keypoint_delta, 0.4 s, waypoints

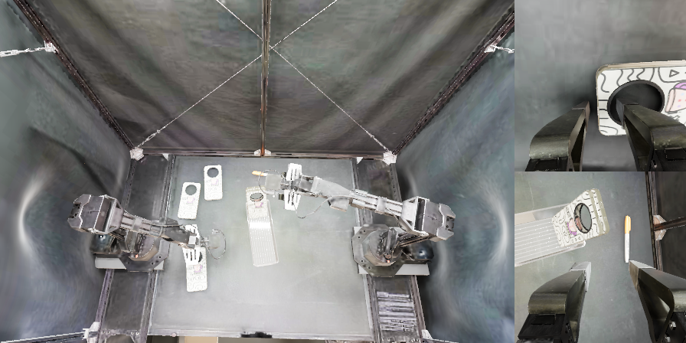R 77 998 399, -44 83 33, 12 -31 94, 40. L -252 1240 224, 0 100 0, 12 0 -99, 28. Camera 1255, 0 91 42, 100 0 0

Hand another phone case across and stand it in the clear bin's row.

R461498512472485455494520465 L500500500497500528504500472
